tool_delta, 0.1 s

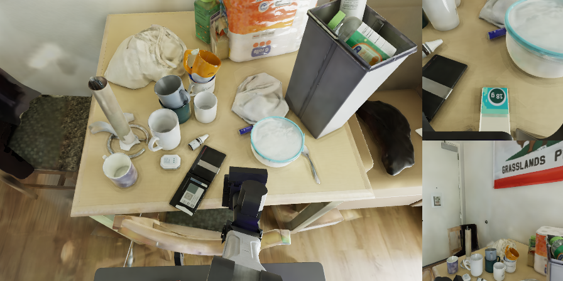R 89 776 248, 7 59 80, 100 0 -8, 60. Camera 788, 0 88 48, 100 0 0

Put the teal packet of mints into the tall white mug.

R507501503500503499501
